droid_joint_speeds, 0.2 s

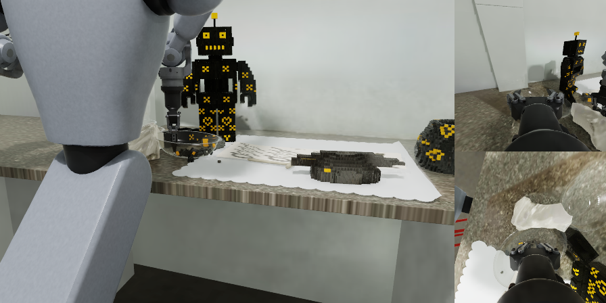R joints -122 -89 70 102 73 -31 -32, 372 4 20, 0 0 -100, 93 38 0, 17. L joints 100 -62 -73 -135 -40 35 22, 416 330 221, 92 -26 -29, -27 -96 -1, 90. Camera -607 -448 270, 93 27 -24, 28 -96 0

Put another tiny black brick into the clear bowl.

[0.20, 0.25, 0.17, 0.16, -0.11, -0.15, -0.22, 0.79, 0.00, 0.00, 0.00, 0.00, 0.00, 0.00, 0.00, 0.00]
